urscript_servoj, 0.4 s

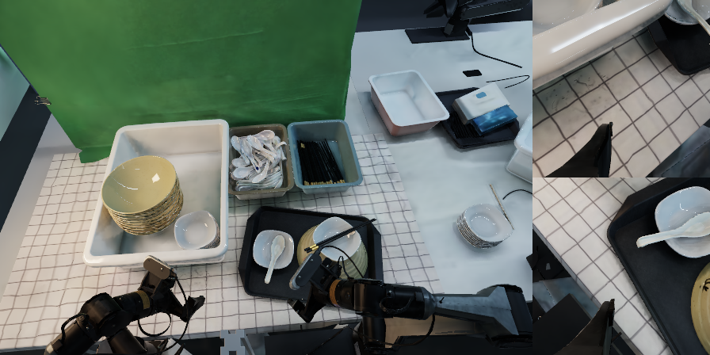R joints 78 41 -36 -20 59 39, 99 -137 188, 36 44 -83, 75 -66 -2, 99. L joints -44 34 -29 -5 51 -11, 117 160 165, 38 -48 -79, -56 -80 21, 98. Camera -129 -47 990, 57 -2 -82, -7 -100 -3
servoj([1.3651, 0.7092, -0.6211, -0.3473, 1.0361, 0.6736]) # right
rq_move(2) # right
servoj([-0.7689, 0.6001, -0.4985, -0.0865, 0.8844, -0.1986]) # left
rq_move(4) # left

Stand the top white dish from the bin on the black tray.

servoj([1.3677, 0.6916, -0.6074, -0.3608, 1.0330, 0.6618]) # right
rq_move(1) # right
rq_move(1) # left
